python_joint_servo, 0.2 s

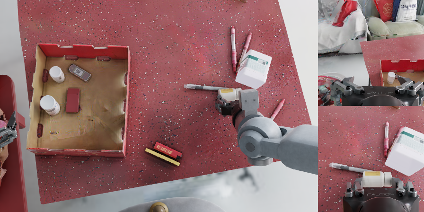R joints -22 28 -59 108 92 1 47, 416 -262 20, 57 -3 -82, -6 -100 0, 63. L joints 101 -41 -54 -126 -52 32 1, 425 334 242, 80 -20 -56, -24 -97 0, 101. Camera 110 0 1279, 24 -4 -97, -18 -98 0
right.servo_j([-0.390, 0.494, -1.026, 1.882, 1.611, 0.014, 0.817])
right.gripper.move(0.063)
left.servo_j([1.760, -0.713, -0.949, -2.193, -0.903, 0.551, 0.012])
left.gripper.move(0.101)

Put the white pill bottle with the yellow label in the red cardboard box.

right.servo_j([-0.382, 0.481, -1.023, 1.901, 1.619, 0.005, 0.827])
right.gripper.move(0.050)
